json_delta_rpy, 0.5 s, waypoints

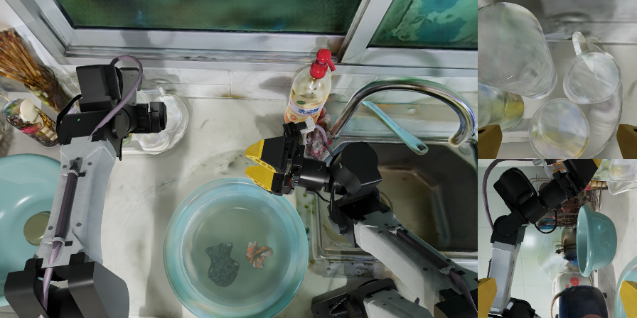R 325 -82 227, 50 87 -2, -2 -1 -100, 93. L 546 116 153, 57 -17 -81, -30 -95 -1, 82. Camera 140 3 768, 34 -11 -93, -31 -95 0

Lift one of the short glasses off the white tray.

{"right": {"position": {"x": 0.2, "y": -0.1, "z": 0.2}, "grip": 1.00}, "left": {"position": {"x": -5.1, "y": 1.8, "z": -64.3}, "rotation": {"roll": -0.9, "pitch": -1.8, "yaw": 7.1}, "grip": 0.86}}
